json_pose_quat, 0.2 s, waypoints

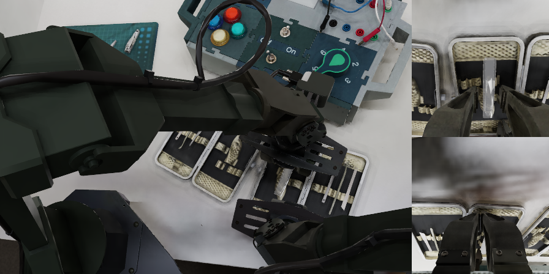R 74 -1 16, 29 1 -96, 22 97 8, 0. L 155 -7 32, -6 3 -100, -37 -93 0, 22. Camera -4 -1 712, 28 19 -94, 5 -98 -18
{"right": {"position": [0.074, -0.001, 0.016], "rotation": [0.147, 0.113, 0.982, 0.023], "gripper": 0.000}, "left": {"position": [0.155, -0.007, 0.032], "rotation": [0.008, -0.981, 0.190, 0.030], "gripper": 0.022}}

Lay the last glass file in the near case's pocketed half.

{"right": {"position": [0.075, -0.004, 0.013], "rotation": [0.146, 0.115, 0.982, 0.018]}, "left": {"position": [0.167, 0.022, 0.053], "rotation": [0.004, -0.984, 0.177, 0.031], "gripper": 0.030}}
